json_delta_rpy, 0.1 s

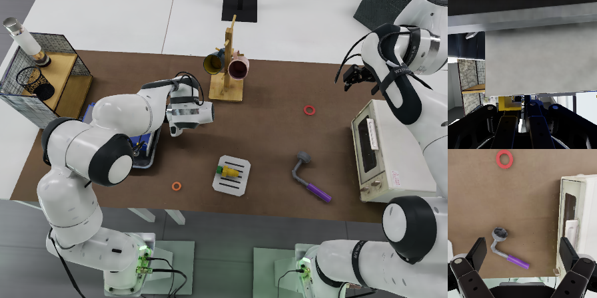R 534 -420 319, 2 4 -100, -9 -100 -4, 87. L 516 406 104, 6 96 -26, -99 8 8, 6. Camera -40 12 1045, 41 1 -91, 6 -100 1

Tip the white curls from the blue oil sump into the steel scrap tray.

{"left": {"grip": 0.00}}
